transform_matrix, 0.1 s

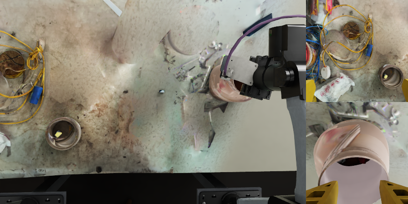R 377 -299 168, 10 1 -100, 96 -25 9, 42. L 282 347 308, 48 -2 -88, -3 -100 1, 93. Camera 299 6 860, 2 -8 -100, 0 -100 8
right matrix: 0.253 0.963 0.097 0.377 0.967 -0.255 0.010 -0.299 0.034 0.092 -0.995 0.168; gripper: 0.042
left matrix: 0.878 -0.025 0.479 0.282 -0.016 -1.000 -0.023 0.347 0.479 0.013 -0.878 0.308; gripper: 0.093

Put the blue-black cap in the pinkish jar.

right matrix: 0.246 0.963 0.111 0.375 0.969 -0.248 0.002 -0.299 0.030 0.107 -0.994 0.177; gripper: 0.043
left matrix: 0.877 -0.026 0.479 0.282 -0.017 -1.000 -0.024 0.347 0.479 0.013 -0.877 0.308
